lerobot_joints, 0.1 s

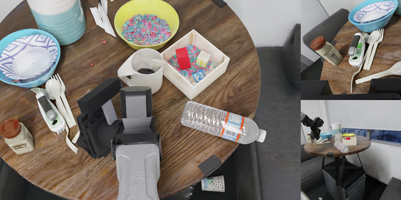R joints -1 113 70 -7 -50 -20, 439 112 61, 43 76 -49, 72 -62 -33, 19. Camera 147 -11 761, 48 -4 -87, -7 -100 0
{"j1.pos": -1.2, "j2.pos": 113.1, "j3.pos": 69.9, "j4.pos": -6.8, "j5.pos": -50.2, "j6.pos": -20.1, "grip.pos": 26}

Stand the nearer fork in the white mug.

{"j1.pos": 1.0, "j2.pos": 115.7, "j3.pos": 69.4, "j4.pos": -0.8, "j5.pos": -48.0, "j6.pos": -17.0, "grip.pos": 26}
